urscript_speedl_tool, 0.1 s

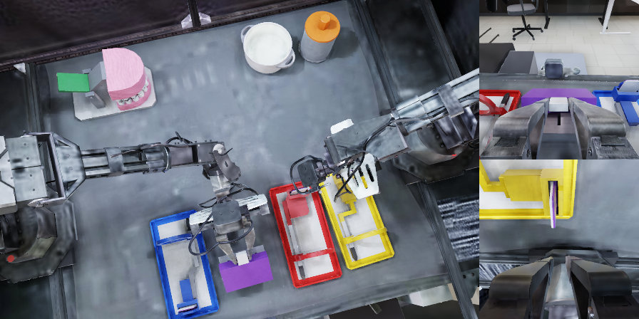R 267 790 193, 48 87 12, -27 1 96, 11. L 0 785 -1, 25 43 -87, -96 1 -27, 21. Camera 887, 0 97 24, 100 1 0

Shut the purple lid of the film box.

speedl(in_tool([0.000, 0.000, 0.000, 0.00, 0.00, 0.00]), a=5) # right
rq_move(210) # right
speedl(in_tool([-0.034, -0.002, -0.017, 0.01, 0.47, -0.01]), a=5) # left
rq_move(255) # left
